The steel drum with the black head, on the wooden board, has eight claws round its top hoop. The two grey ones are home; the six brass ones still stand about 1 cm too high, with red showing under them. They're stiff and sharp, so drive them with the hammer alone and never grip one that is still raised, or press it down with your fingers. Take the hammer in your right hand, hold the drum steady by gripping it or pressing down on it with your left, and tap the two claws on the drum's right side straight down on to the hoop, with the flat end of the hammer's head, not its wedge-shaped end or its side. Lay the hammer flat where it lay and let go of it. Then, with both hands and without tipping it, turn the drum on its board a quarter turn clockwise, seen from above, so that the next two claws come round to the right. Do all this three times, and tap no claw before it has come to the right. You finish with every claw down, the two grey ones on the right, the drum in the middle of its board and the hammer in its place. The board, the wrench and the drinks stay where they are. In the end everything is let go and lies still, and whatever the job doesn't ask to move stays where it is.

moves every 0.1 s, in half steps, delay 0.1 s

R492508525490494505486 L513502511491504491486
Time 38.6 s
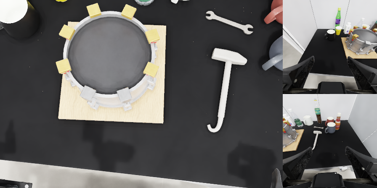C577 R574654247513550586599503484100 L417655259504551586600501495100

R484518549481488510486 L528506522484508481486
R469534591467484513478 L553508540467508465479
R460546622459484515485 L575506552458508453485
R456552642457492514479 L595504558449498446478
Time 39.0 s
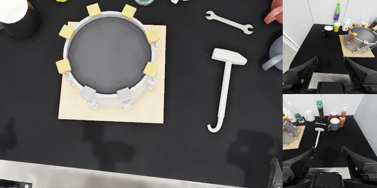C577 R570658258503565576599506491073 L422657264514564576599486493073

R452554648457496512485 L603502560443490446485
R451540655462504507478 L614494563442474455479
R457530660466508501485 L622486564441462463485
R455528662470510498480 L625478576448446476480
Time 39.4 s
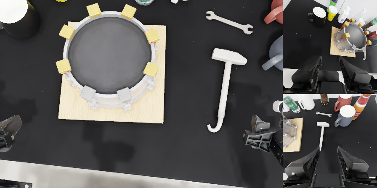C577 R563667281499583555599509488045 L440657273527580553592462511045

R455530662470510496486 L629476584453438484486
R460538644473510494493 L617490577461440495493
R468542621477510492500 L600502568470442502500
R480546580483510493500 L566522549479458510500
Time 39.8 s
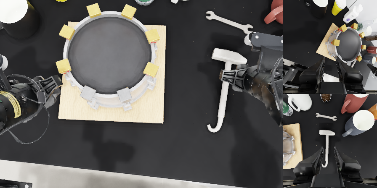C577 R555674306503591541598505482032 L461654287517590539579464549032

R490544551488506495500 L539528533485470513500
R498528524494504497500 L515522517491486511500
R501512512 L506512505497494506500
R503502508
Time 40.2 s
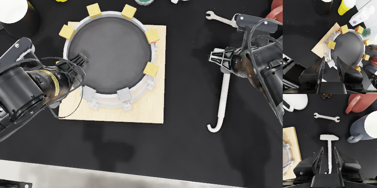C577 R554680311505593535598503478032 L465658292508593535574471561032

R503498508
R503500508
R502500504
hold
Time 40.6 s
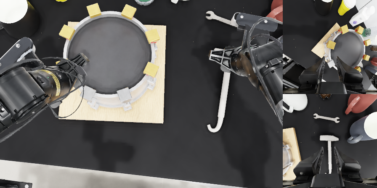C577 R554680312506593536598502478032 L466658292507593536574471561032

hold
hold
hold
hold
